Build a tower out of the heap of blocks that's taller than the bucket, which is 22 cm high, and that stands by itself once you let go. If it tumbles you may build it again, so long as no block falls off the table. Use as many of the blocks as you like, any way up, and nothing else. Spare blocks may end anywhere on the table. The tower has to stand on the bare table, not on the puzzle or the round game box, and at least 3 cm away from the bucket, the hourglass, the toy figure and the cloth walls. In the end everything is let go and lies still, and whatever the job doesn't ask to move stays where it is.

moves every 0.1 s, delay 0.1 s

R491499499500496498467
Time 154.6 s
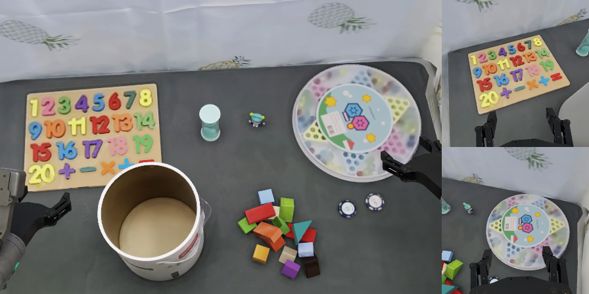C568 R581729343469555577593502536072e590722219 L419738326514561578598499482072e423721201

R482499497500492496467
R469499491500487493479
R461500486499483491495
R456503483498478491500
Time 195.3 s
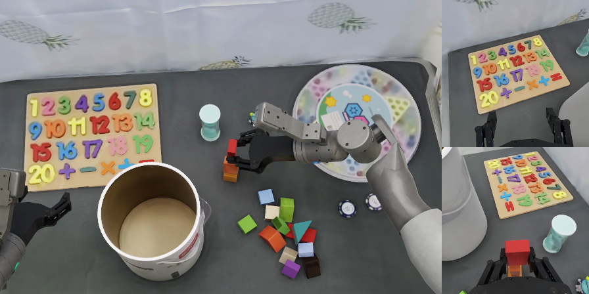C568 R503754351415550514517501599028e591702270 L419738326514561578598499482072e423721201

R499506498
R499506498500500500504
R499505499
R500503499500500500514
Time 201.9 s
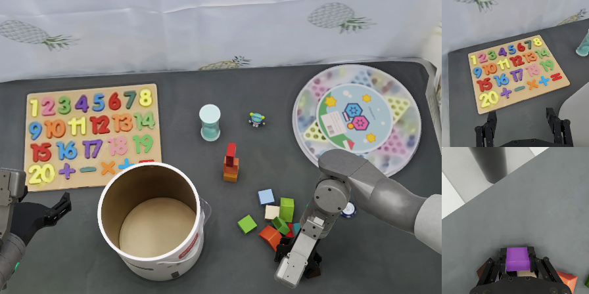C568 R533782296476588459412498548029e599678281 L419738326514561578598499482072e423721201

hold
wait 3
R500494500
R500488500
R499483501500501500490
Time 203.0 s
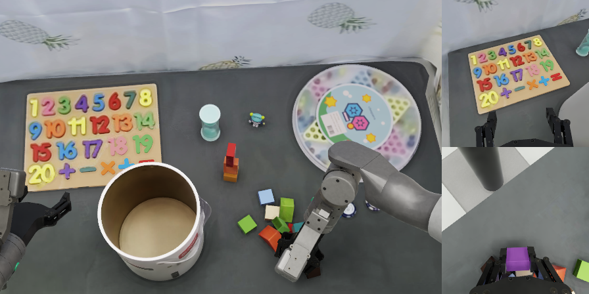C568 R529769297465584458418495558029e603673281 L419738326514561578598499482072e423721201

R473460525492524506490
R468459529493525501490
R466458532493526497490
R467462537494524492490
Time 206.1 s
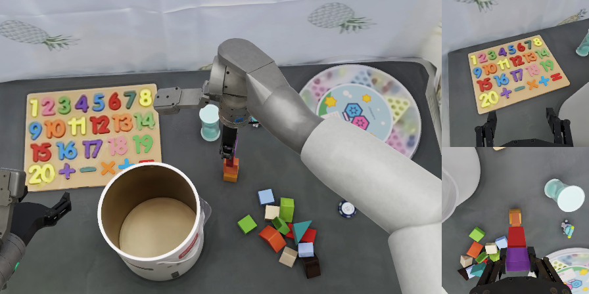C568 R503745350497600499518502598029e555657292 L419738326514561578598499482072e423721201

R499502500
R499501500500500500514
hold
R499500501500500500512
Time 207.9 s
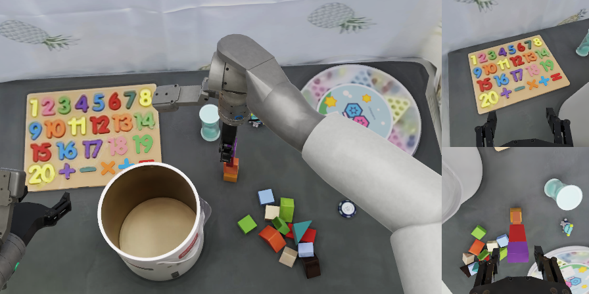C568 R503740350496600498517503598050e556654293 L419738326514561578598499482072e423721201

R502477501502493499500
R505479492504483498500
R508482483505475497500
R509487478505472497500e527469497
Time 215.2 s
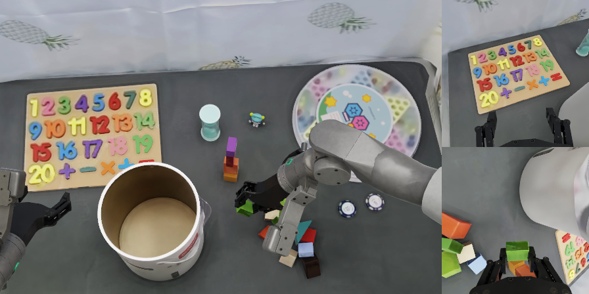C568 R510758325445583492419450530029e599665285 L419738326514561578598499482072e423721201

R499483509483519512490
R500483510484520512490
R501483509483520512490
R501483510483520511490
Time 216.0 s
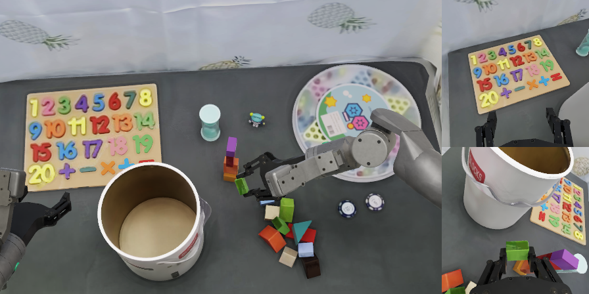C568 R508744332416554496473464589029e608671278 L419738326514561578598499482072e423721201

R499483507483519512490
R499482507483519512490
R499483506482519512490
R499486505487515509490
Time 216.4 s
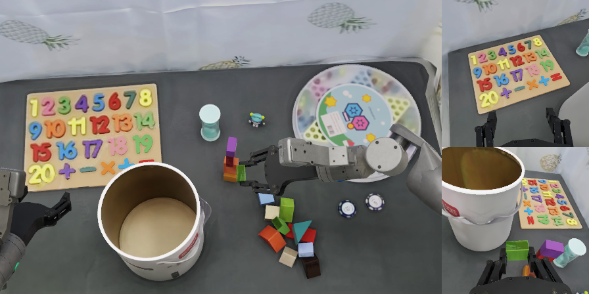C568 R508737335409540509505489599029e613674273 L419738326514561578598499482072e423721201

R499490503491510506490
R499491503494507505490
R499492503497505503490
R500496502
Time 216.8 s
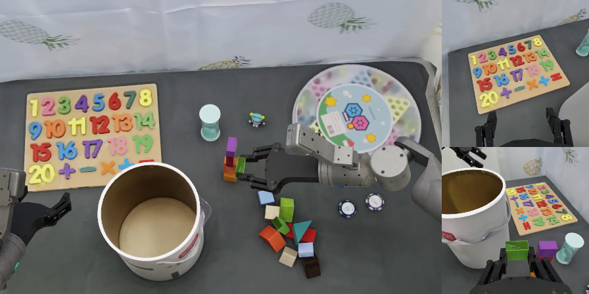C568 R508734336408535516517500599029e615675271 L419738326514561578598499482072e423721201

R499497501
R500498501
R500498501
R500498501
R500498501
R500498501
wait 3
R498500510
R496500520
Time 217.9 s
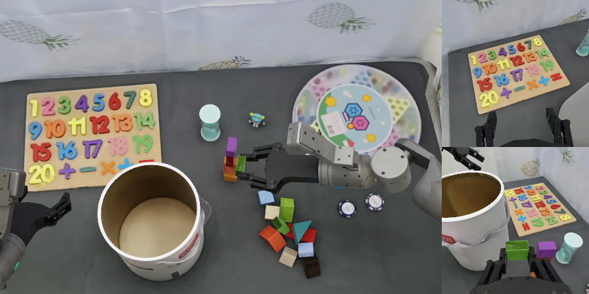C568 R507734337408535516518500598029e614675271 L419738326514561578598499482072e423721201

R494500525
R495500522
R496500518
R497500515
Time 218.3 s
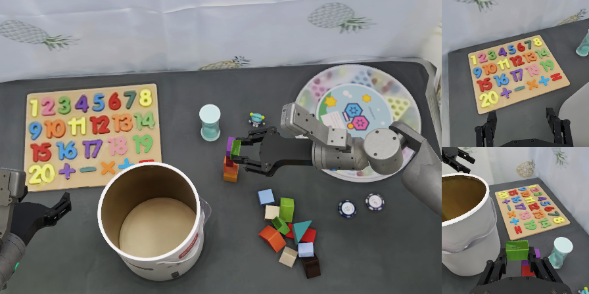C568 R505734346408535517518500598029e609676275 L419738326514561578598499482072e423721201

R498500508
R499502506
R499504506
R498504506
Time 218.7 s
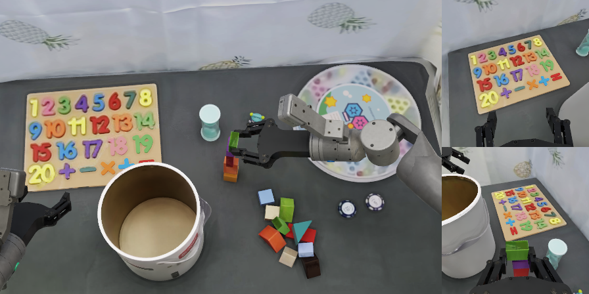C568 R505734348408535517518500598029e607677277 L419738326514561578598499482072e423721201

R498504504
R499505502
R499506501
R499506500
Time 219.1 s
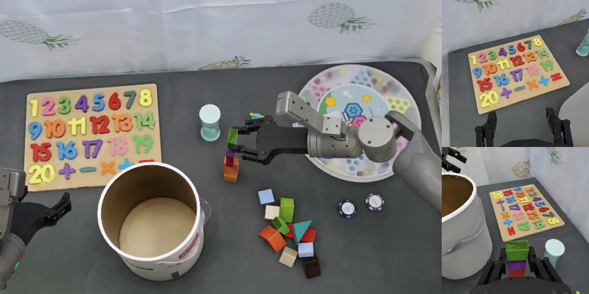C568 R504736350408535517518500598029e604678278 L419738326514561578598499482072e423721201

R499505499
R500503499500499501509
R500502499
R500502500500500500514
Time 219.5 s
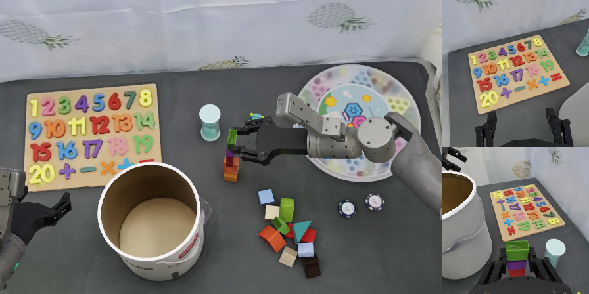C568 R504737350407534516517500598029e604679278 L419738326514561578598499482072e423721201

R499501499500500500513
R499501499500500500508
hold
hold
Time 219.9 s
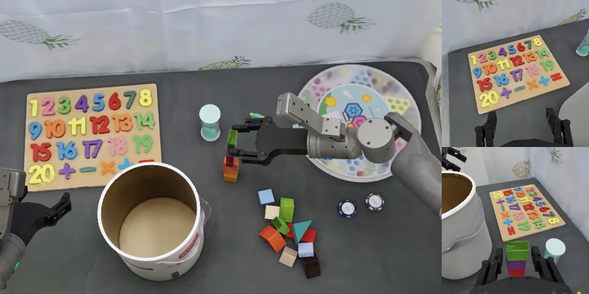C568 R504737350407534517518500598041e604679278 L419738326514561578598499482072e423721201

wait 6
R506498499500500500507
R512496498500500500507
R517494498
R518492497
R519492497502497498500
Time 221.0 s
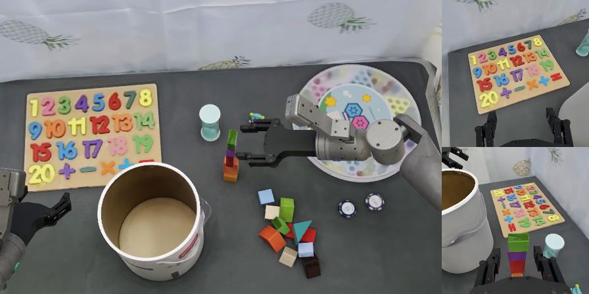C568 R509736349407534516517500598048e607677277 L419738326514561578598499482072e423721201

R520492497504493496500
R517501496509486491500
R514511496512481488500
R508514496513479487500
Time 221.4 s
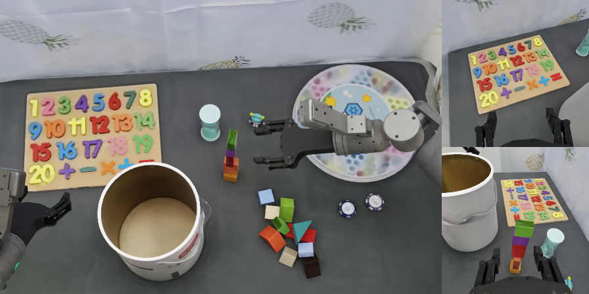C568 R516736345410543502496487599048e606674278 L419738326514561578598499482072e423721201

R507515497514479486500
R505514497513479487500
R505515497513479487500
R504516497513479486500
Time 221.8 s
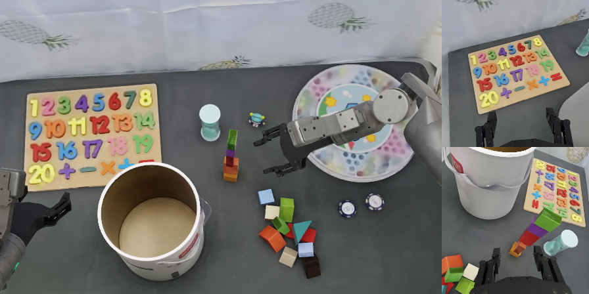C568 R518744343422561485461472587048e596672285 L419738326514561578598499482072e423721201

R504515497513479486500
R504515497513478487494
R504515496513478487494
R503516496513479487494
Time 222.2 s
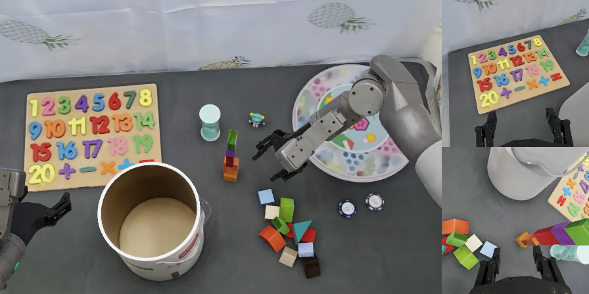C568 R520750341440576477433467566045e588670289 L419738326514561578598499482072e423721201

R503515496513478487500
R502515495513478487500
R501514496513478487500
R502515495513477487495
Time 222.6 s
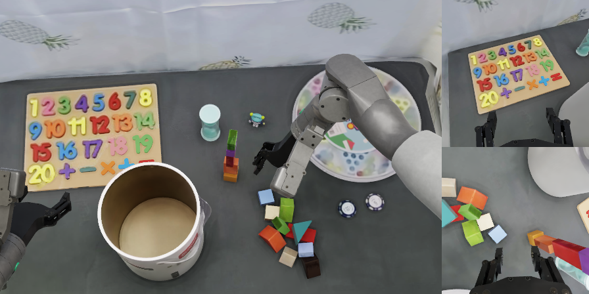C568 R522759339467592479408474529041e581666291 L419738326514561578598499482072e423721201

R501515495513478487495
R501515495513478487495
R500515496513478487500
R500512497509483490500
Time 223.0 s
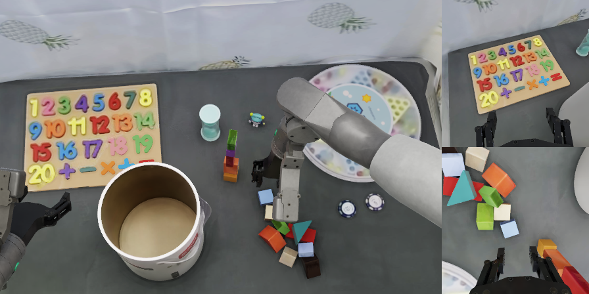C568 R523766337491599492401490493034e577663292 L419738326514561578598499482072e423721201

R499509498506488493500
R501506501505492495500
R500505500503495497500
R501502501502498499500
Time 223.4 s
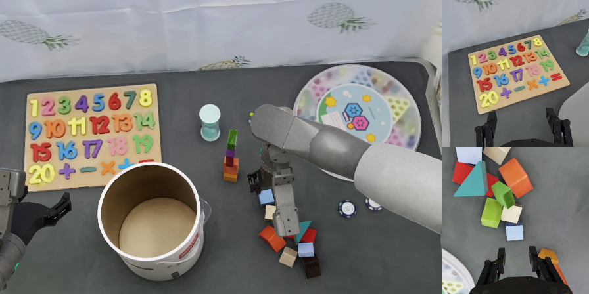C568 R523769336499600498402498480034e575663293 L419738326514561578598499482072e423721201

hold
hold
R502499502
R502499502
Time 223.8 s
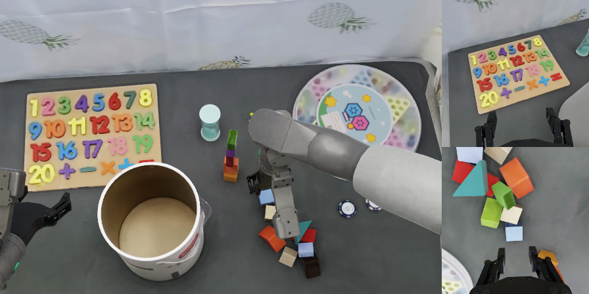C568 R522770336499600499402498479034e575663293 L419738326514561578598499482072e423721201

R501499502
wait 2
R500507500
R500513499
R500520497
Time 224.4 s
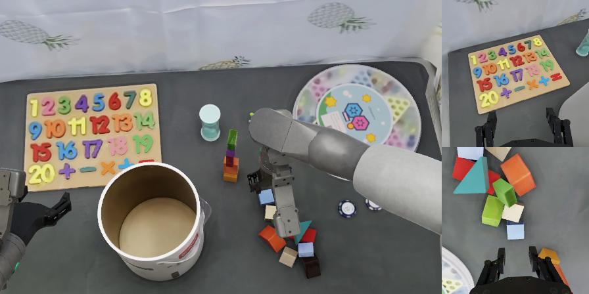C568 R523772337499600499402499479034e574664292 L419738326514561578598499482072e423721201

R500521498
R500518498
R499512498499500501500
R499510498
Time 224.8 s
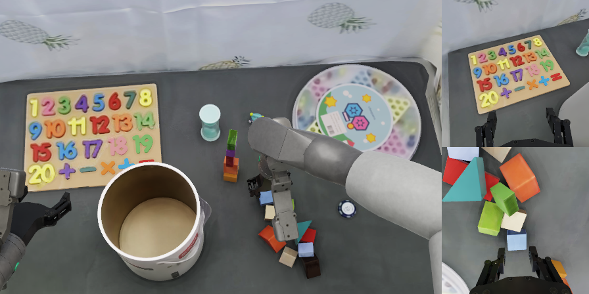C568 R523778337498600499402498479034e572668292 L419738326514561578598499482072e423721201

R500510498
R500509497
R499508498
R499508498
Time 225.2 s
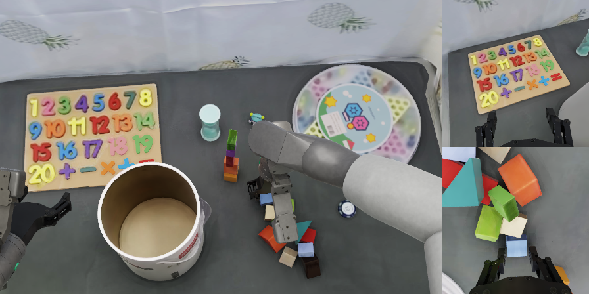C568 R523781337498600499402498479034e571670292 L419738326514561578598499482072e423721201

R499509498
R500507498
R500505498
R499503498500500500483
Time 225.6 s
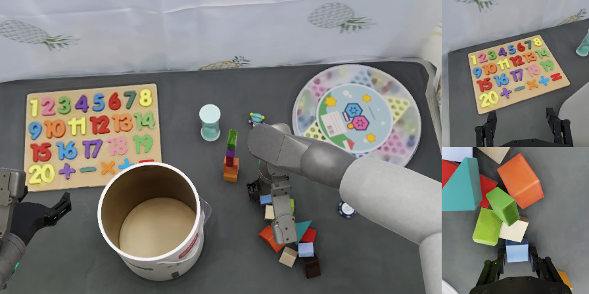C568 R523783337498600499402498479034e570671291 L419738326514561578598499482072e423721201

R499502498500500500483
R500501498499499500489
R500501498499499500490
R500501499500500500490
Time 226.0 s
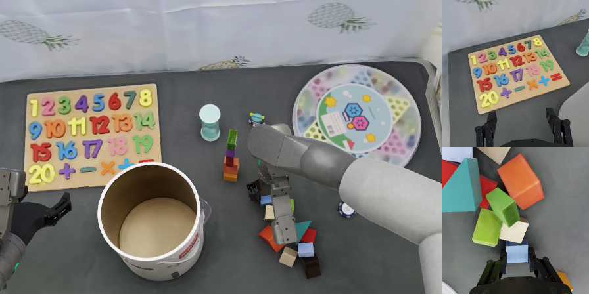C568 R523783336498600499402498479028e570672291 L419738326514561578598499482072e423721201

hold
hold
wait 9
R499495499
R499489499
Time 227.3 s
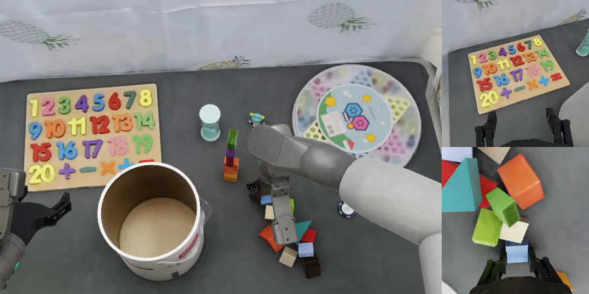C568 R523783336498600499402498479028e570671291 L419738326514561578598499482072e423721201

R500482501499501501490
R500478505499502501490
R498475504494509507490
R495473502488515513490
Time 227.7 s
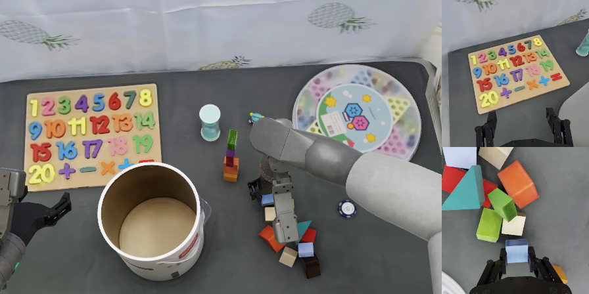C568 R521776334492599492402491485028e573669292 L419738326514561578598499482072e423721201

R500473507487518514490
R498475506487519515490
R498477504486519515490
R498478504485519515490
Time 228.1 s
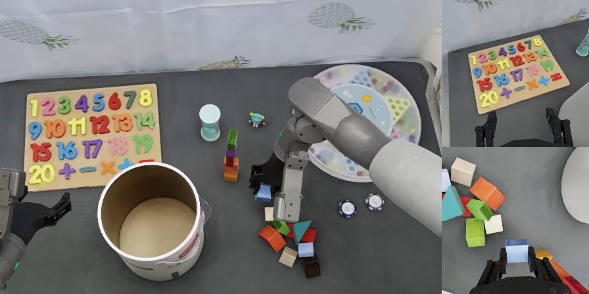C568 R519766334467591475406470516028e578669291 L419738326514561578598499482072e423721201

R498478504485519515490
R498479503486519515490
R498479503486519515490
R497479502485519515490
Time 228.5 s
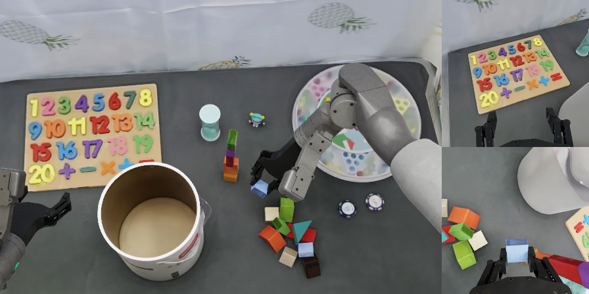C568 R517757334443576469420459545028e582673289 L419738326514561578598499482072e423721201

R498479502485519514490
R498479501485518514490
R496478500485518515490
R496478499485518516490
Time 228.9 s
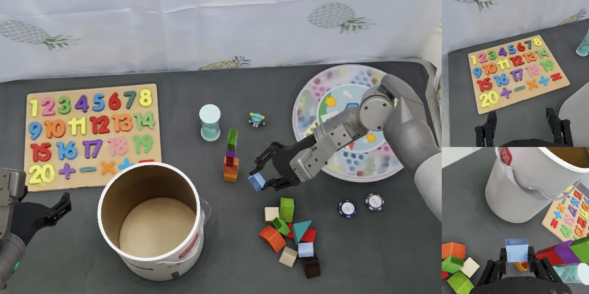C568 R515747334418551474450460577028e591677285 L419738326514561578598499482072e423721201

R496478499485518516490
R496479500484518516490
R496478499484518516490
R496478499485518515490
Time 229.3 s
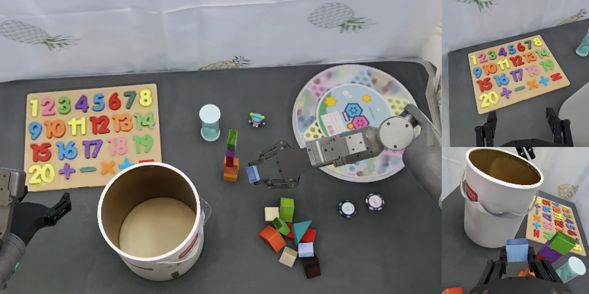C568 R513737335404525489482473595028e602680278 L419738326514561578598499482072e423721201

R496478498485518515490
R496477498485518516490
R497483497488513512490
R497488497492509508490
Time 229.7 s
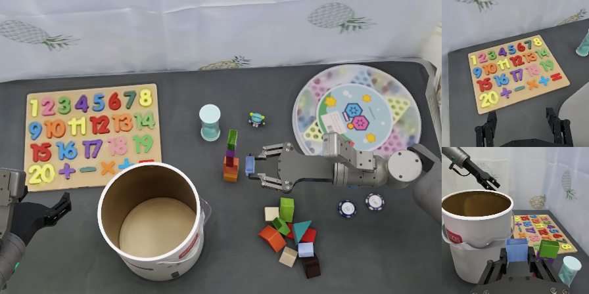C568 R511729334401506511510493599028e611682271 L419738326514561578598499482072e423721201

R498489500495506506490
R499491499496504504490
R500494501498502502490
R500497501
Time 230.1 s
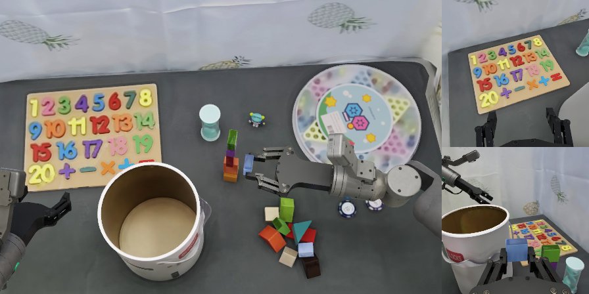C568 R510726334401501517517500599028e614682268 L419738326514561578598499482072e423721201

R500499502
R500499502
R500499502
R500498502
R500499501
R500499501
hold
R498499508
R495500515501500500490
